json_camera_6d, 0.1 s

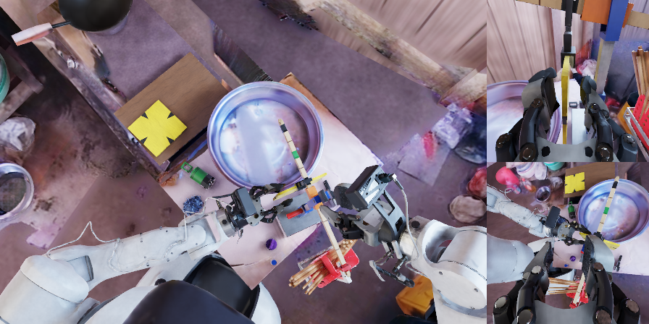R 162 74 726, -69 -32 65, 67 -61 42, 39. L 104 79 971, 89 -45 -8, 42 88 -21, 29. Camera 1176, 0 -23 -97
{"right": {"position": [0.162, 0.074, 0.726], "rotation": [-0.264, -0.722, -0.640, 0.670, -0.614, 0.417], "gripper": 0.039}, "left": {"position": [0.104, 0.079, 0.971], "rotation": [-0.162, -0.150, -0.975, 0.424, 0.882, -0.206], "gripper": 0.029}}

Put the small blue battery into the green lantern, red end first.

{"right": {"position": [0.162, 0.074, 0.726], "rotation": [-0.264, -0.722, -0.639, 0.670, -0.615, 0.417], "gripper": 0.040}, "left": {"position": [0.104, 0.079, 0.971], "rotation": [-0.162, -0.149, -0.975, 0.424, 0.882, -0.205], "gripper": 0.030}}
